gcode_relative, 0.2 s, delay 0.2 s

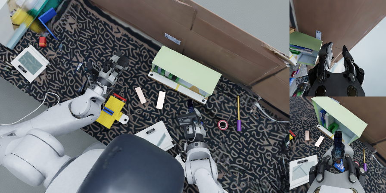R 389 -77 181, 74 51 -45, 64 -74 22, 19. L 421 269 233, 100 0 2, -2 45 89, 28. Camera 185 14 1272, 14 9 -99, 53 -85 0

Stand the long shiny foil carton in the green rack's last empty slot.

T1 G91 G1 X7.0 Y19.1 Z-8.8 A3.8 B-2.5 C-2.3 S0.0
T2 G91 G1 X-1.1 Y2.9 Z3.2 A4.9 B-0.3 C-2.2 S29.0
